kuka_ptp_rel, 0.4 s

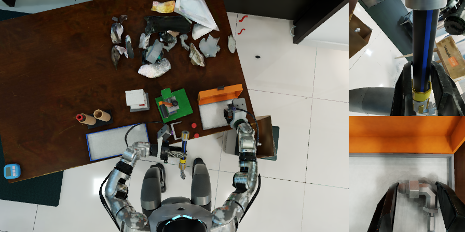R joints -44 -43 17 43 37 37 20, 397 -246 21, 66 16 -73, 16 -98 -8, 43. L joints -38 32 -36 16 -67 45 -58, 224 -34 117, -13 -99 -7, -54 1 84, 17. Camera 261 5 1189, 10 -1 -99, -5 -100 0

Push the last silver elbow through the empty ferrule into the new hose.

R: PTP_REL {A1 4.95, A2 -7.52, A3 -6.86, A4 -8.27, A5 9.77, A6 2.84, A7 18.55}
R: GRIP(0.0)
L: GRIP(0.0)
